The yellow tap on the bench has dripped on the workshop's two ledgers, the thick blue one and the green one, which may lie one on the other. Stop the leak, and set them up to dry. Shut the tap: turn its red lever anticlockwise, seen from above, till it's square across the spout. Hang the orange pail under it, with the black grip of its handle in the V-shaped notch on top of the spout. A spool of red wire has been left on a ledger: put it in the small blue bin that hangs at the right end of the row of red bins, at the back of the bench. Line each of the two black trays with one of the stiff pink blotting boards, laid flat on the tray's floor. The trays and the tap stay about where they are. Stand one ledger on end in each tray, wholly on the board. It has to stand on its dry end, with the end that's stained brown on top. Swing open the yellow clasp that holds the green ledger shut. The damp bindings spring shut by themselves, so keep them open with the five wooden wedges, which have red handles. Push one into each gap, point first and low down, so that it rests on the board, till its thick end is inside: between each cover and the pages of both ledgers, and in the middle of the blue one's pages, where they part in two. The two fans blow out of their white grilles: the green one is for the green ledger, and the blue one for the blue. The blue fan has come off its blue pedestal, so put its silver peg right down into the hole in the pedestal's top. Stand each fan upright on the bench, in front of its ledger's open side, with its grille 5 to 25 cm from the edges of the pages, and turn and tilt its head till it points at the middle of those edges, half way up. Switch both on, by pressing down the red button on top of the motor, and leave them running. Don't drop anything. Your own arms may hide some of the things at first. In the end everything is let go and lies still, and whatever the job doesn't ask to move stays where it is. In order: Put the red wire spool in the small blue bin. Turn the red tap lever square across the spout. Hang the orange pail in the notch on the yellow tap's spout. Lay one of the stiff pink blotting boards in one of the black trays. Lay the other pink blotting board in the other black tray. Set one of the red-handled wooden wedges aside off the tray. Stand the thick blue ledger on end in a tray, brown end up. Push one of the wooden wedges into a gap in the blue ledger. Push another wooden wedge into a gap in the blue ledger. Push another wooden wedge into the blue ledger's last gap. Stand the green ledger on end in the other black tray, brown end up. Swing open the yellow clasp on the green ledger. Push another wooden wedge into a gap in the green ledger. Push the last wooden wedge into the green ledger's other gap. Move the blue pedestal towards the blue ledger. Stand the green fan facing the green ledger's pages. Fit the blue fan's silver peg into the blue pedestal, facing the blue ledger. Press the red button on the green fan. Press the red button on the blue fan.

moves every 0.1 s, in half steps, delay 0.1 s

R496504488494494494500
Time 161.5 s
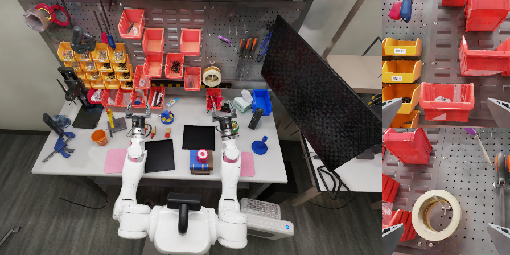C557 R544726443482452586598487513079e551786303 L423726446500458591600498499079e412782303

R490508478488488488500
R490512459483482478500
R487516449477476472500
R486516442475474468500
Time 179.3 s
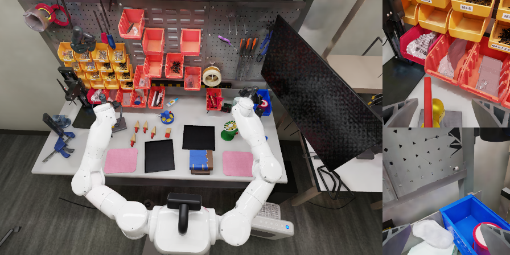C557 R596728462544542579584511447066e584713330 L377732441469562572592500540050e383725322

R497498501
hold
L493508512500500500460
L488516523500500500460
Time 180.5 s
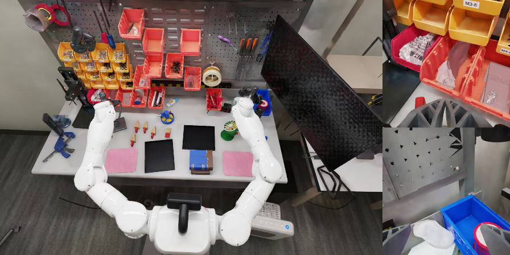C557 R595728462544542579584511447066e584713331 L372740452469561573592500539000e385724326

L483530508
L475522499e494488494
L462514489490498496500e498476496
L451504481484498495500
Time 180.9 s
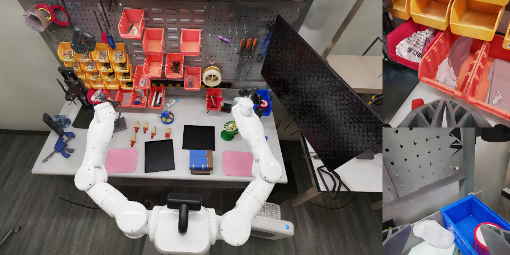C557 R595728462544542579584511447066e584713331 L370745454470562573592499539000e385724326

L451496477484496495500
L454500472487496494500
L463502465487498494500
L469502459487498494500e489440477
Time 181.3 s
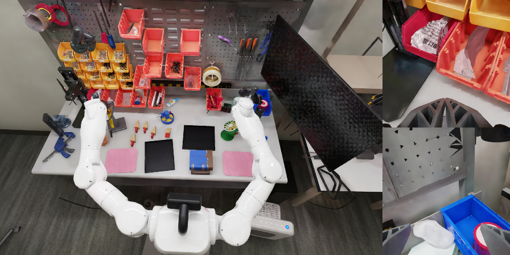C557 R595728462544542579584511447066e584713331 L362745449473571566592499539000e386718327

L469502455487498499500
L471502456488496500500
L482502468493498500500
L489502477
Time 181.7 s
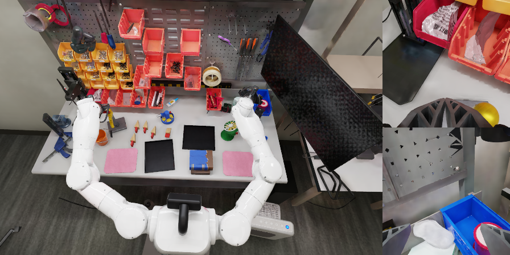C557 R595728462544542579584511447066e584713331 L359745442475576560592498539000e384710323

L496502488
L498502496
L498504499
L499504497
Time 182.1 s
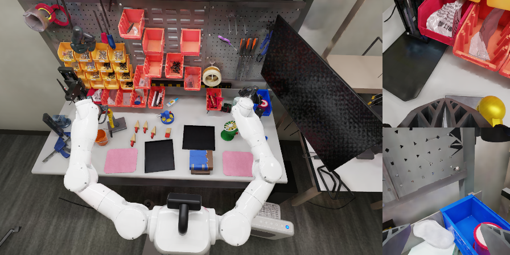C557 R595728462544542579584511447066e584713331 L358745440475576560592499539000e383709320

L499504497
L498502499
hold
hold
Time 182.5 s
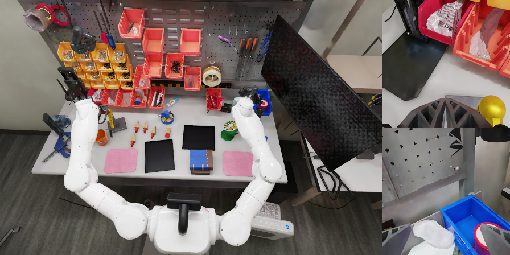C557 R595728462544542579584511447066e584713331 L357745439475576559592500540000e383709320

hold
hold
L500500496
L501500491
L501500494
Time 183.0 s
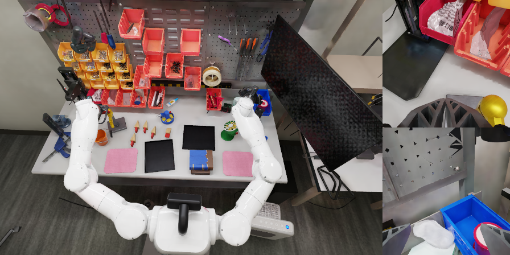C557 R595728462544542579584511447066e584713331 L357745439474576559592500540000e383709320

hold
hold
hold
L498484503
L496470510
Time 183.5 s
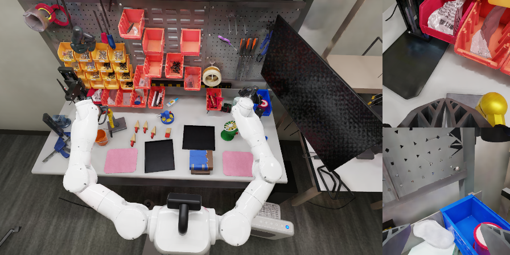C557 R595728462544542579584511447066e584713331 L357745438475577559592500540000e382708320

L503458511501500503526
L512456507500500504526
L543472515500506512518
L566486522498510518500
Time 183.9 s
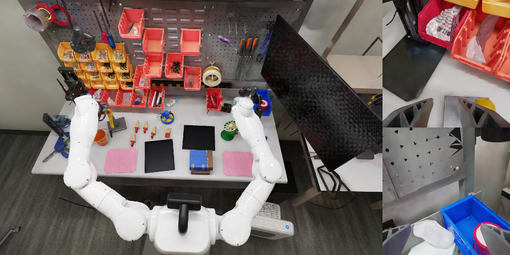C557 R595728462544542579584511447066e584713331 L359739440473576559592502539023e385702322

L605500527494516525500
L622504531494518529500
L630526514492520535500
L623542499490520539500e529480522
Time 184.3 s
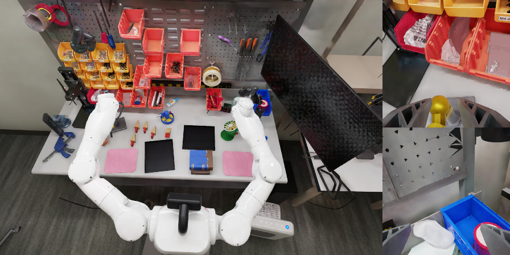C557 R595728462544542579584511447066e584713331 L375738444466573559593517532024e389699325

L594566469487516539500e518486513
L562574449486510541500
L518586429486504538500
L497594421487502537500
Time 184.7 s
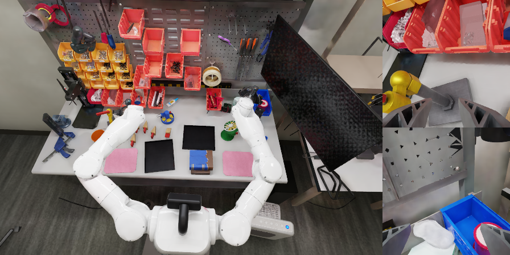C557 R595728462544542579584511447066e584713331 L393749439452566557587545522024e393697328

L468590415490496531500
L457586414491494530500
L448574421493492526500e491506492
L450570425494492522500e496500495
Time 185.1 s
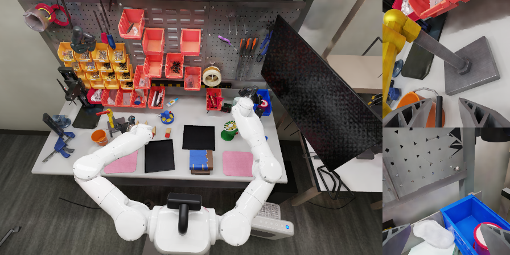C557 R595728462544542579584511447066e584713331 L386768421434555551571567520024e389702327

L458544446496494518500
L472532462495496511500
L485518482497498505500
L497508493e507490504
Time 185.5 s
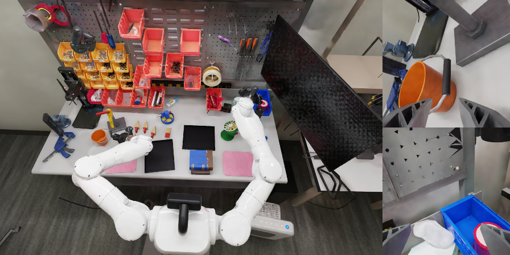C557 R595728462544542579584511447066e584713331 L378777411426549546563575521024e389703326

Le509486505
L502494504
L502496504
L503498502
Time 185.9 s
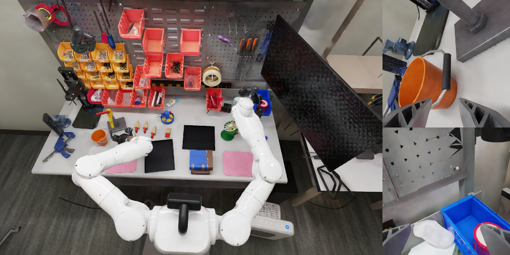C557 R595728462544542579584511447066e584713331 L378777410426549545562576521024e389702327

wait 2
L488508512
L474516519502504501500
L458524523
L451534522499502502500e504498505
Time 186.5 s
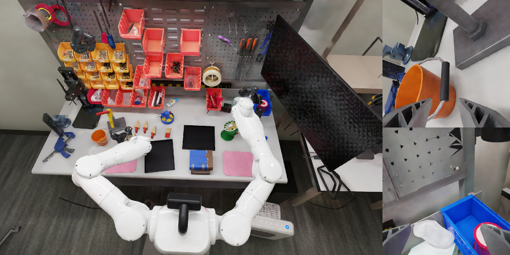C557 R595728462544542579584511447066e584713331 L377778413427548548563575520024e389702327

L458526519e509494508
L467514512
L483504508500500500490
L492502502500500500490
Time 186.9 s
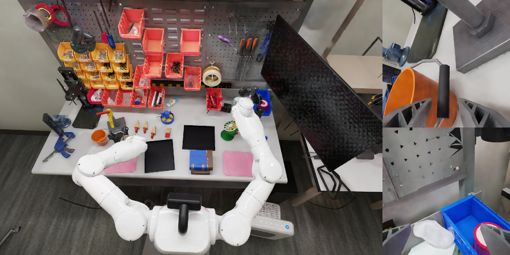C557 R595728462544542579584511447066e584713331 L369783417427549548563575519023e390702328

L497500498500500500494
L497500498
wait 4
L498484499501498498500
L498466499501498494500
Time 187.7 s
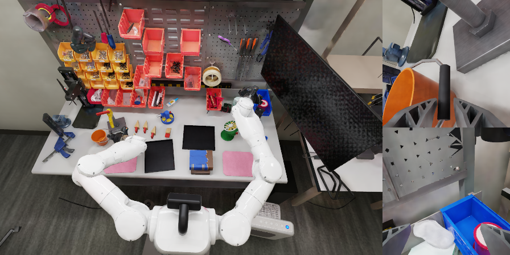C557 R595728462544542579584511447066e584713331 L369783417427549548563575519015e389702327

L498454499503500492500
L497450501504500493500
L492454497504500493500
L486456496504500490500
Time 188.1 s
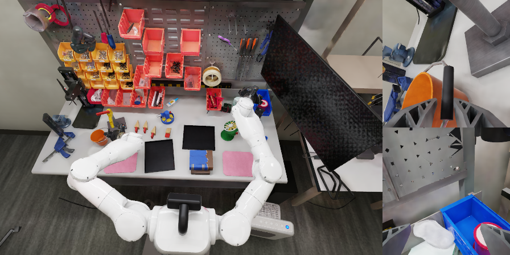C557 R595728462544542579584511447066e584713331 L367775417429551548566572520015e386700321

L478460494504500490500
L475460491503500492500e478492456
L470468488503500492500e478498456
L465468488504500493500
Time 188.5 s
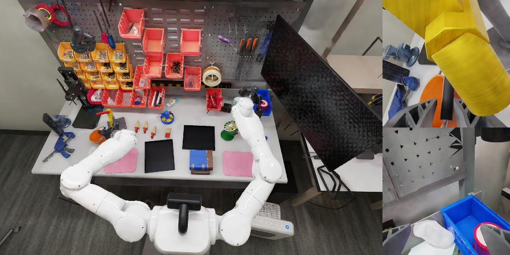C557 R595728462544542579584511447066e584713331 L363767415432555549570568521015e381700313

L462478486504500490500
L462480489504500490500
L462486489503500492500
L462490489504500493500
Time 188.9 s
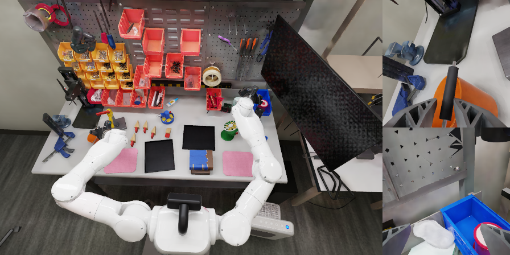C557 R595728462544542579584511447066e584713331 L356763413436557551574564522015e376703304

L476496492
L492498497e500494496
L500498500500500500484e504486505
L500496500499500502484
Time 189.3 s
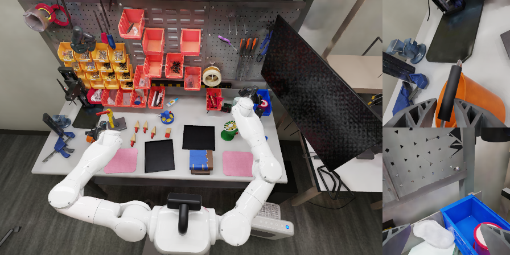C557 R595728462544542579584511447066e584713331 L352763411437558551576561523014e374706300

L500498500500500500487
L501496503500500500487
L499500502500500500487
L500498500
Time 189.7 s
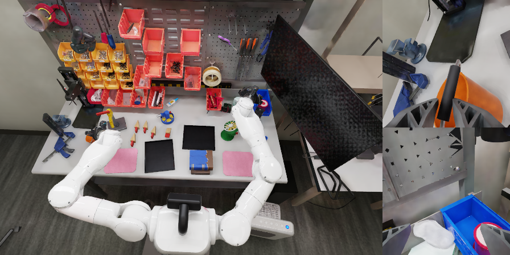C557 R595728462544542579584511447066e584713331 L352762411437558551576561523013e374705300

hold
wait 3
L500476500
L501450498
L511422493493512500490
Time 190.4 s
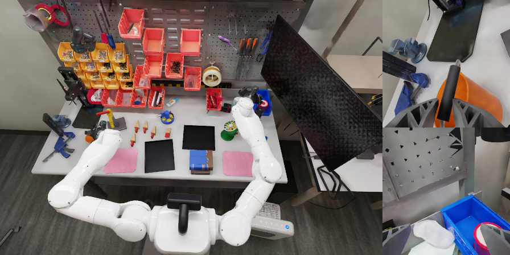C557 R595728462544542579584511447066e584713331 L352760411437559551576562522013e375703299

L519408484484524499490
L528414482486528496490e534376448
L514418473486526501490e546370444
L515434472487526499490
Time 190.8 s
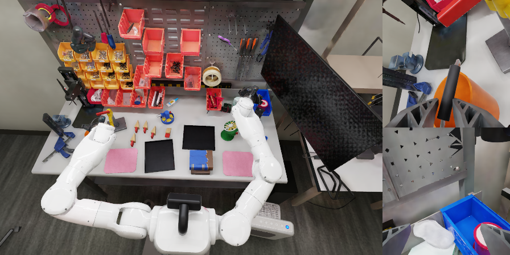C557 R595728462544542579584511447066e584713331 L357747409447565554579561504013e377693294

L525440475489526495490
L533440481493530493490e538442450
L537438483494532491490e549434451
L539442479496538488490
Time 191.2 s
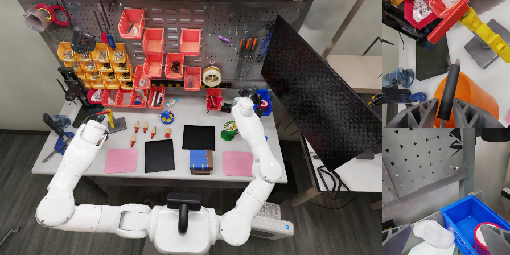C557 R595728462544542579584511447066e584713331 L365736405462572558580557481013e384679284

L547444482499544486490
L545458481503546488490e512492454
L543468484507546488490e501506461
L534492483509546489490
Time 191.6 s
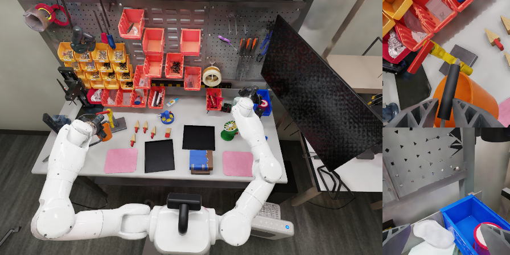C557 R595728462544542579584511447066e584713331 L377726401493575566573549452013e388674274

L527508486512546491490
L517534487513546494490
L510548487517548496490
L503564488517546499490
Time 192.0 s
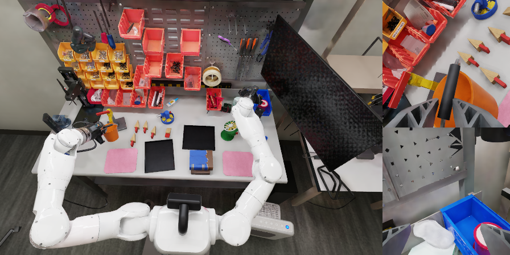C557 R595728462544542579584511447066e584713331 L384729399521568570554552433013e383682269

L497572489517544499490
L489568507514538499490
L479558527513530498490
L471530550508516498490
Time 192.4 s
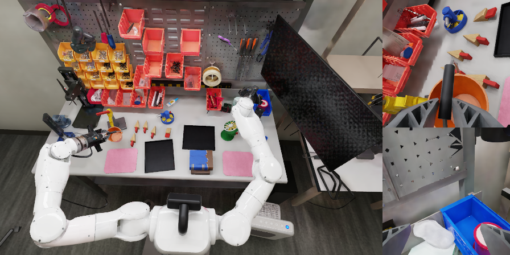C557 R595728462544542579584511447066e584713331 L384742398543561567531560426012e376694273

L467512564503504499490e479552572
L472494565e487546563
L473488559
L483486534
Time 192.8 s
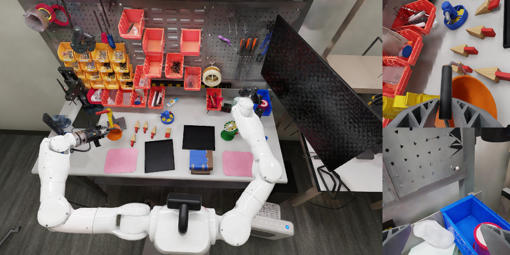C557 R595728462544542579584511447066e584713331 L379748408546561565526560425012e372704285

L493482515507498497490
L497486505
L497488505
L499486506
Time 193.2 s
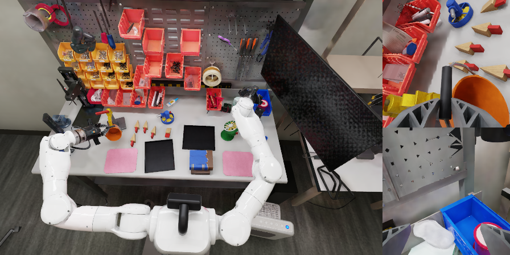C557 R595728462544542579584511447066e584713331 L378748411546560565528560425011e371709288

L499486506
L498490503
L499496502
hold
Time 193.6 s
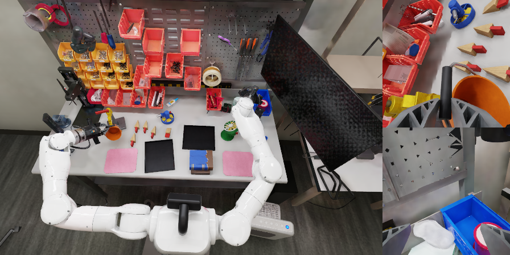C557 R595728462544542579584511447066e584713331 L378746412546559566528561426011e371709288

hold
hold
L497496508
L495496516497500498490
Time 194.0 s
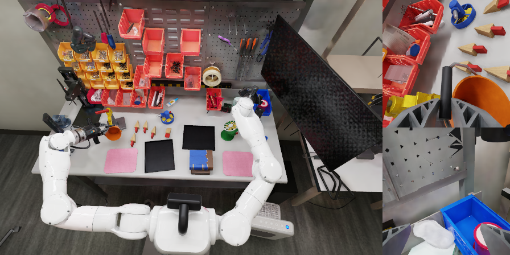C557 R595728462544542579584511447066e584713331 L378746412546559566528562426011e372708289

L495498520
L494502522495498497490
L491508523494498499490
L488506523494498499490
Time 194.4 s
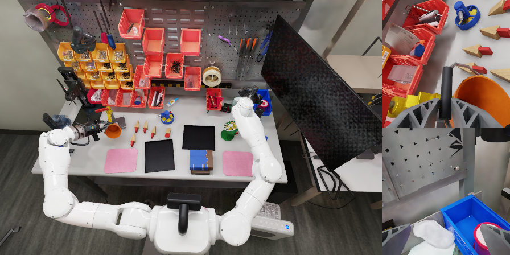C557 R595728462544542579584511447066e584713331 L377744416547559566529560425011e373706294

L484508526494498499490
L484508530491498499490
L484508533491498499490
L484508533491498499490
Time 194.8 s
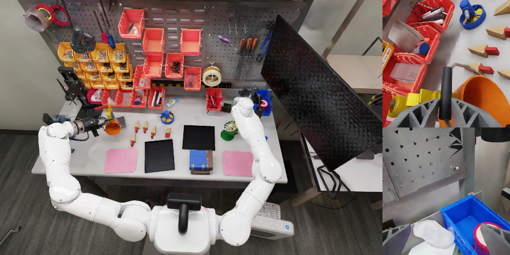C557 R595728462544542579584511447066e584713331 L375743422548560564531557424011e377700304

L484512526494498499490
L487516520
L492522509
L494524501
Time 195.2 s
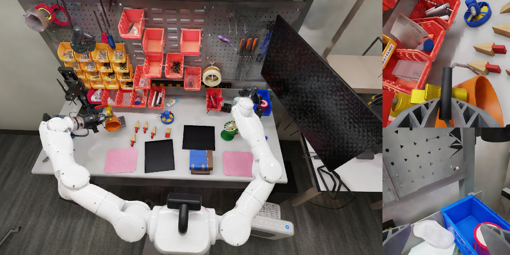C557 R595728462544542579584511447066e584713331 L374744427549561563532555423011e381699314

L493528496
L493528496
L496522495496498500516
L495516497496498500516
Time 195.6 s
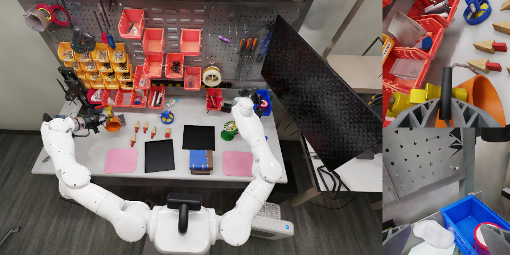C557 R595728462544542579584511447066e584713331 L374747428548561563532555422012e382700315

L498508496498500499512
L496508495
L498514492
L498516492
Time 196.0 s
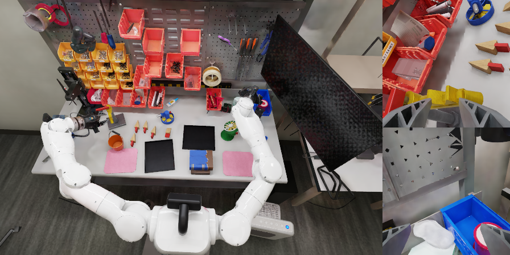C557 R595728462544542579584511447066e584713331 L373746428549560564533555423025e382700315

L500512493
L498508496
L498506496
hold
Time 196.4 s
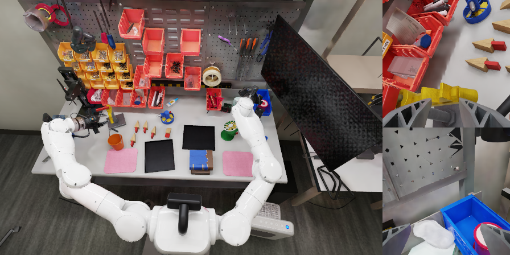C557 R595728462544542579584511447066e584713331 L373748427549561562532554422025e382700315

hold
hold
hold
hold
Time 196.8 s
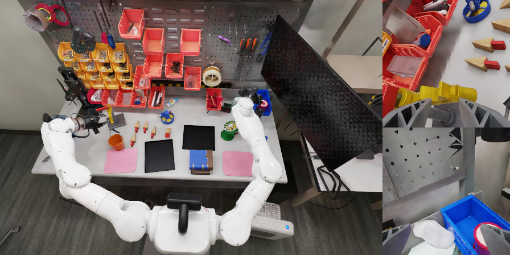C557 R595728462544542579584511447066e584713331 L373748427549561562532554422025e382701315

L490486486
L479474473
L472462469500496500500
L472458466
L494470482503488495518
